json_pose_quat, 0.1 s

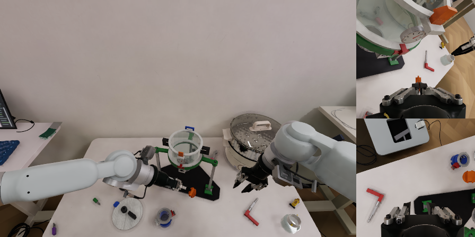R 414 -227 220, 5 28 -96, 33 90 28, 34. L 417 -39 206, 8 -73 -68, -51 -62 60, 3. Camera 100 -9 833, 76 2 -65, 2 -100 -1
{"right": {"position": [0.414, -0.227, 0.220], "rotation": [0.001, -0.169, -0.975, -0.145], "gripper": 0.034}, "left": {"position": [0.417, -0.039, 0.206], "rotation": [0.373, 0.888, -0.230, 0.141], "gripper": 0.003}}

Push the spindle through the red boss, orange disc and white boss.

{"right": {"position": [0.409, -0.240, 0.192], "rotation": [0.001, -0.094, -0.987, -0.129]}, "left": {"position": [0.411, -0.024, 0.192], "rotation": [0.333, 0.891, -0.276, 0.140], "gripper": 0.000}}
